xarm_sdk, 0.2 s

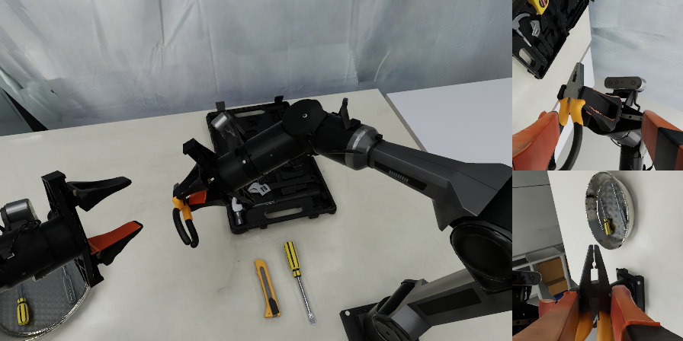R 219 24 274, -2 86 -51, -15 -51 -85, 24. L 186 106 322, 57 -77 -28, 42 -1 91, 68. Camera -92 -15 717, 60 -15 -78, -21 -98 2
right.set_servo_cartesian([219.0, 24.0, 273.9, -121.1, 8.2, -3.7])
right.set_gripper_position(206)
left.set_servo_cartesian([186.2, 106.4, 322.1, 107.0, 18.5, 42.2])
left.set_gripper_position(577)

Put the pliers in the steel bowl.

right.set_servo_cartesian([202.8, 29.2, 294.7, -117.0, 15.9, -7.1])
right.set_gripper_position(0)
left.set_servo_cartesian([155.0, 96.7, 333.1, 103.0, 26.8, 37.5])
left.set_gripper_position(581)
